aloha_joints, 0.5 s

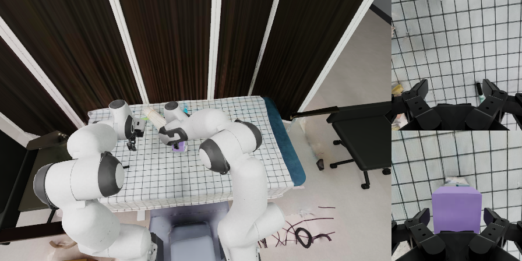R joints 13 26 14 -114 -9 139 85, 544 17 92, -1 0 -100, -99 14 1, 85. L joints -9 4 9 -132 -1 136 54, 516 250 166, 0 0 -100, -99 14 0, 85. Camera -135 -48 1167, 57 -4 -82, -10 -99 -2
[-0.161, 0.076, 0.163, -2.310, -0.016, 2.382, 0.942, 1.00, 0.223, 0.446, 0.243, -1.996, -0.157, 2.420, 1.484, 1.00]

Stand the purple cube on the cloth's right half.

[-0.162, 0.076, 0.164, -2.310, -0.016, 2.382, 0.942, 1.00, 0.228, 0.472, 0.236, -1.999, -0.167, 2.451, 1.491, 0.95]
